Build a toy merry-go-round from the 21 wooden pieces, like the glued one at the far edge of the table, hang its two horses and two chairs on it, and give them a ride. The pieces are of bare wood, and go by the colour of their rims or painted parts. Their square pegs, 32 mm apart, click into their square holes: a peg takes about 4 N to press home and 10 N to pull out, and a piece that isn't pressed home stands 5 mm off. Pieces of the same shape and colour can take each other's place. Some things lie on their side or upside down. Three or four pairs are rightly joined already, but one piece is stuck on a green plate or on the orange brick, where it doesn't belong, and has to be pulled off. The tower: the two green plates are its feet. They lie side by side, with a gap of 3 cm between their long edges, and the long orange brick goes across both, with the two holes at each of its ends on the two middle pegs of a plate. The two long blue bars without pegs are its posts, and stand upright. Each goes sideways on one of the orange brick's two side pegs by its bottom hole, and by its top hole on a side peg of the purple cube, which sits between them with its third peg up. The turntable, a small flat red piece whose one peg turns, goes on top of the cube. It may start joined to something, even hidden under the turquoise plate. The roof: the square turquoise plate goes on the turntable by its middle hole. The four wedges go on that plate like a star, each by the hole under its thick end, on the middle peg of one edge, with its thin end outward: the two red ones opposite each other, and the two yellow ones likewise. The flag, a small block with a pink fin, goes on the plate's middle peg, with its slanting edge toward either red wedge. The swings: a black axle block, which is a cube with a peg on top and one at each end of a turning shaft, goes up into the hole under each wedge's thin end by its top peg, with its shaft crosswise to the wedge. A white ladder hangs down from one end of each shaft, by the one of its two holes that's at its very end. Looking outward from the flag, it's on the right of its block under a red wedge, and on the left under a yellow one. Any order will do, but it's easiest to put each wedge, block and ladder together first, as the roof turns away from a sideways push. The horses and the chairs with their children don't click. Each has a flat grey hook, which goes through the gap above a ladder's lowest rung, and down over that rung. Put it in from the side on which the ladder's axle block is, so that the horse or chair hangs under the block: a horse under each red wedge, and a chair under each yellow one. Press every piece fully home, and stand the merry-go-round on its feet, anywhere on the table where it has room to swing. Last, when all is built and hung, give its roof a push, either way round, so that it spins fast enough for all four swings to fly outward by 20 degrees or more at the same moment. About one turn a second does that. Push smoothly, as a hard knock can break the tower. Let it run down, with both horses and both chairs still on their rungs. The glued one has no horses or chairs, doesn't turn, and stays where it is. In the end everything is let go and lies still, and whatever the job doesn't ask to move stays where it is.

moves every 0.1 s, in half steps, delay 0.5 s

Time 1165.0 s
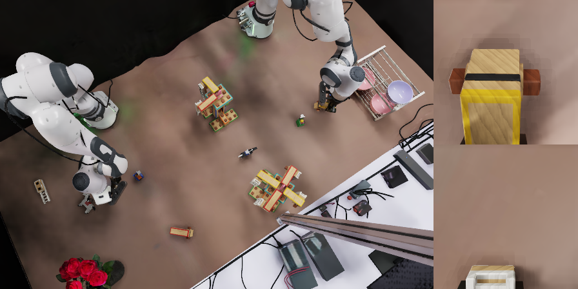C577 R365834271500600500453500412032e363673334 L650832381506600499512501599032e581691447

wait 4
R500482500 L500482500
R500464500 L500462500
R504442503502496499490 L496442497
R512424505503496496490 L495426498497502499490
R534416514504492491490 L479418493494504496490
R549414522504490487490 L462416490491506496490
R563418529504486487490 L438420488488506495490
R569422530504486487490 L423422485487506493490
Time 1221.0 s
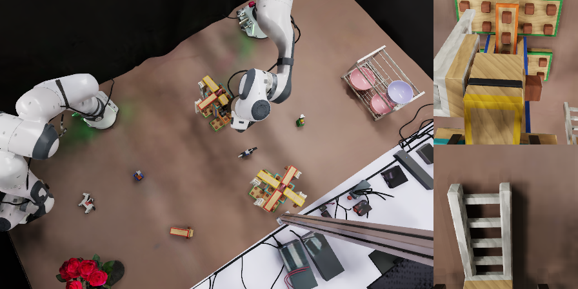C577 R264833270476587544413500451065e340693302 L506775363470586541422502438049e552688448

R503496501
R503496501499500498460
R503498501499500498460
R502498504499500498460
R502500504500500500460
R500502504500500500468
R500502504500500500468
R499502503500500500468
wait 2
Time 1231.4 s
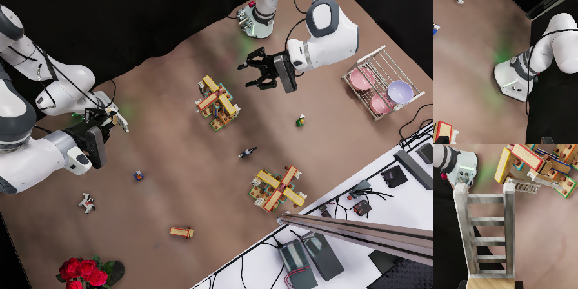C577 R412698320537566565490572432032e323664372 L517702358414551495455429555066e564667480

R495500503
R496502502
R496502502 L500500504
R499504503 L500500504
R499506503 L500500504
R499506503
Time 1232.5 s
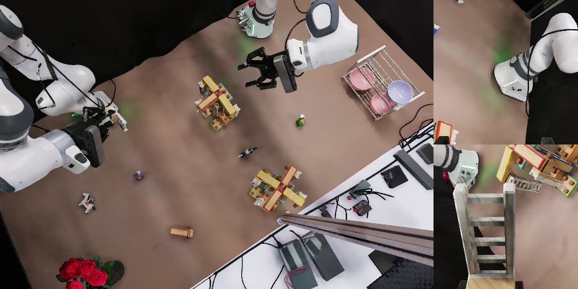C577 R411698321537566565491573432032e322665373 L517702358414551496456429555066e564667480

R557492516500496491490
R583492523501494488490
R597498530501492488490
R605502530503490487490
R607506527503490487490
R607510522504490487490
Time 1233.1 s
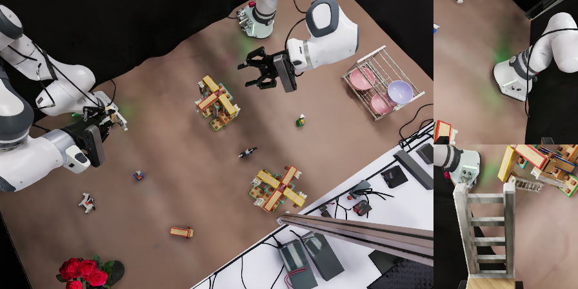C577 R411698321538566565491573432032e322665373 L517702358414551496456429555066e564667480

R608512520504490487490
R609516517504490487490
R609518517502488486490
R610520519502488486490
R611520521501486484490
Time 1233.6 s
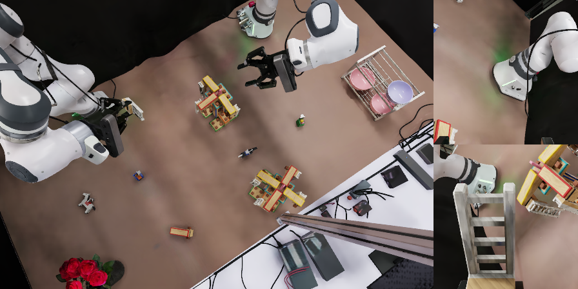C577 R426695328542561567500574433032e324664372 L517702359414551496456429555066e564667481

R611518521501486484490
R611518521501486484490
R613516520501486484490
R614516519501486484490
R617516520500486482490
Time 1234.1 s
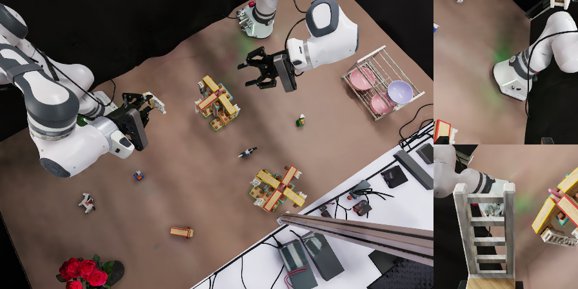C577 R443697334544556570508576435032e329663369 L517702359414551496456429555066e564667481

R619516519500486482490
R620516521500486482490
R620516521498486483490
R621516522498486483490
R622516524500486482490
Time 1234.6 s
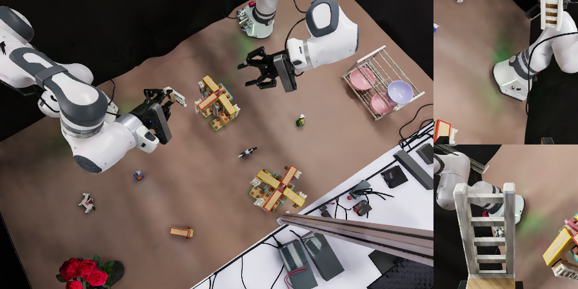C577 R459699340546550573518576437032e335663365 L517702359414551496456429555066e564667481

R622518524500486482490
R619518523500486482490
R595516515500488487490
R588516514500488487490
R580514512498490487490
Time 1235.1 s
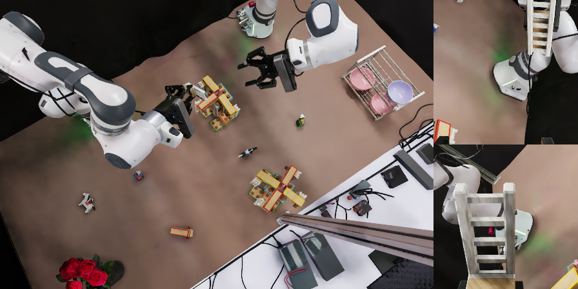C577 R475701344547545576527574439032e344663360 L517702359414551496456429555066e564667481

R576512513498490487490
R566510512499492489490
R562512512500492491490
R556512510498492492490
R554512509498492492490
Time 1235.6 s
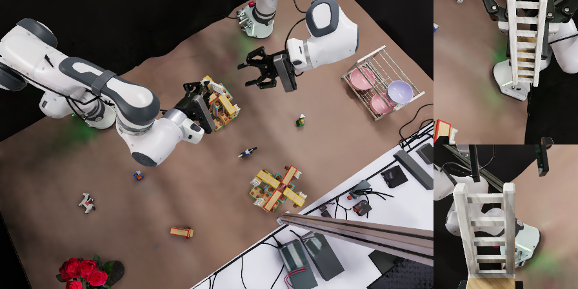C577 R490703349547540579535573442032e355665355 L517702359414551496456429555066e564667481

R554512509498492492490
R549512509498494492490
R549514509498494492490
R549514509498494492490
R547514510498492492490
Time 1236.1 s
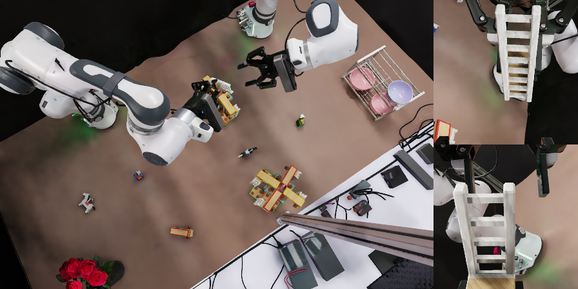C577 R496703351547538580539572443032e359667353 L517702359414551496456429555066e564667481

R542512508498492492490
R537512506499494494490
R534512505499494494490
R531512504499494494490
R530512505497494495490
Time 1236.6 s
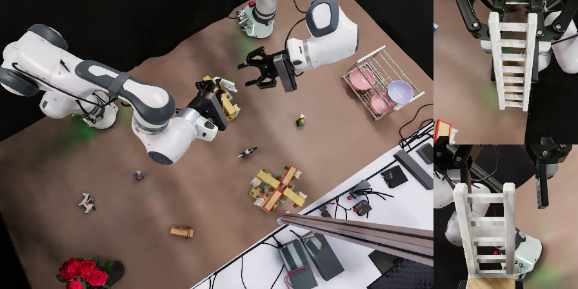C577 R500703352547537580540572443032e362667352 L517702359414551496456429555066e564667481

R529512504498494496490
R521510503
R513506500
hold
R496496500
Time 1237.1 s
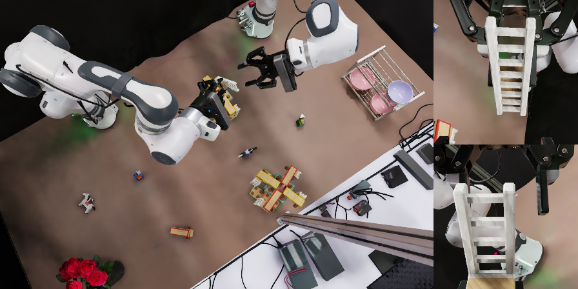C577 R502703352547537580542571443032e363668352 L517702359414551496456429555066e564667481

R491494500
R489494501
R487496502
R487498502
R489498501
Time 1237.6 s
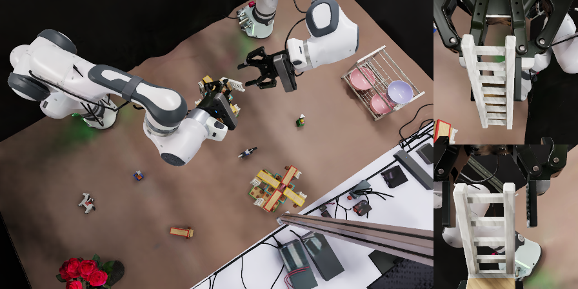C577 R506706353546537581544570444032e368670350 L517702359414551496456429555066e564667481

R489498501
R491498500
R491500500
R491500500
R493504499
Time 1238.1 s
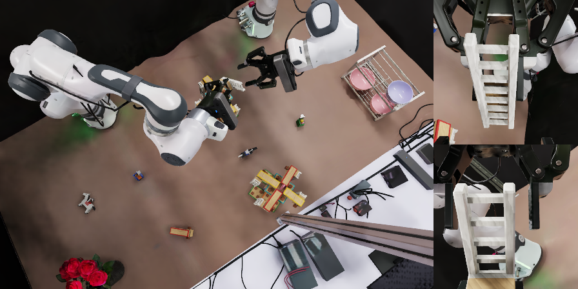C577 R506705353545536581545570444032e368670350 L517702359414551496456429555066e564667481

R494504501
R496504502
hold
hold
hold
